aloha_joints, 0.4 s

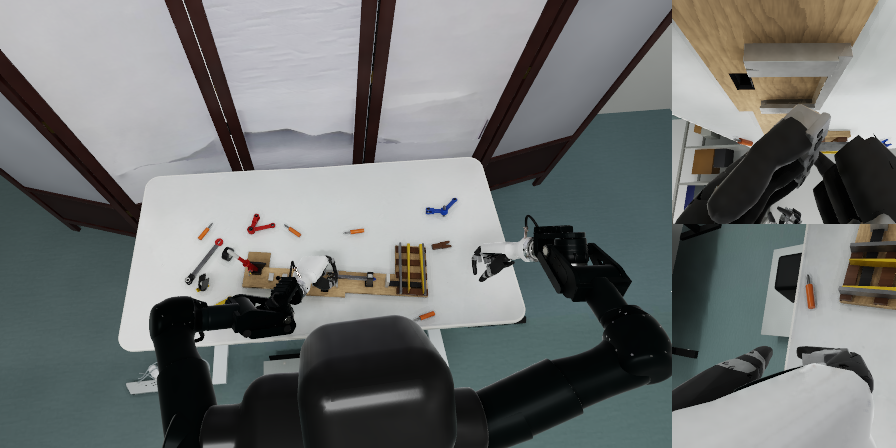R joints 97 -71 -32 77 -68 40 24, 329 -374 171, -48 50 -72, 87 16 -46, 20, tips -18 142 185, -14 179 189, -25 143 149, -46 148 144, -68 151 138. L joints -65 16 9 -91 68 28 38, 397 -13 54, -8 -78 -62, 99 -11 2, 16, tips 45 122 189, 45 179 195, 49 130 149, 69 135 140, 89 138 130. Camera -7 12 1143, 47 -3 -88, -7 -100 0
[-1.128, 0.280, 0.159, -1.581, 1.186, 0.491, 0.669, 0.16, 0.045, 0.122, 0.189, 0.045, 0.179, 0.195, 0.049, 0.130, 0.149, 0.069, 0.135, 0.140, 0.089, 0.138, 0.130, 1.689, -1.241, -0.565, 1.344, -1.183, 0.702, 0.411, 0.21, -0.018, 0.142, 0.185, -0.014, 0.179, 0.189, -0.025, 0.143, 0.149, -0.046, 0.148, 0.144, -0.068, 0.151, 0.138]

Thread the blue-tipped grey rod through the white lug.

[-1.131, 0.246, 0.155, -1.567, 1.189, 0.498, 0.690, 0.00, 0.045, 0.122, 0.189, 0.045, 0.179, 0.195, 0.049, 0.130, 0.149, 0.069, 0.135, 0.140, 0.089, 0.138, 0.130, 1.689, -1.241, -0.565, 1.344, -1.183, 0.702, 0.411, 0.28, -0.018, 0.142, 0.184, -0.014, 0.178, 0.189, -0.025, 0.143, 0.149, -0.046, 0.148, 0.144, -0.068, 0.151, 0.138]
